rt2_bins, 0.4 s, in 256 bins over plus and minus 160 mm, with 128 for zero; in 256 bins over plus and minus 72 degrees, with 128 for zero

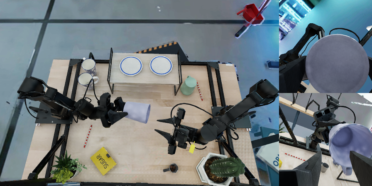R -118 -60 304, 25 97 -3, 87 -21 44, 36. L -51 69 298, 1 -93 37, -71 25 66, 73. Camera -289 16 1026, 40 1 -92, 2 -100 0

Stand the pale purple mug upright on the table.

0 135 151 122 129 123 131 141 128 128 129 128 128 128 152
